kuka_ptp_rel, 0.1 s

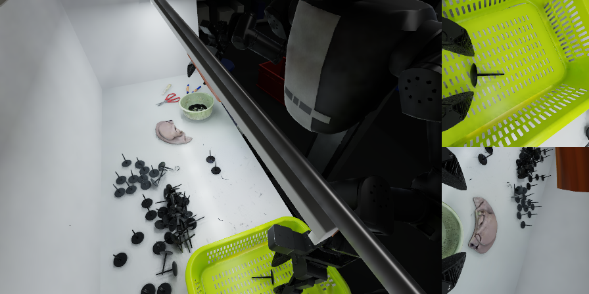R joints 32 -8 -59 -139 -2 43 78, 266 -441 206, 74 33 -59, 40 -92 -1, 92. L joints 15 27 -4 -132 -39 78 -61, 341 317 31, 38 -11 -92, -53 -84 -12, 56. Camera 531 371 700, -29 -61 -74, -90 43 0

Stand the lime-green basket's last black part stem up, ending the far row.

L: PTP_REL {A1 -2.18, A2 0.69, A3 -1.86, A4 1.36, A5 -0.36, A6 2.71, A7 -0.76}
L: GRIP(56.0)
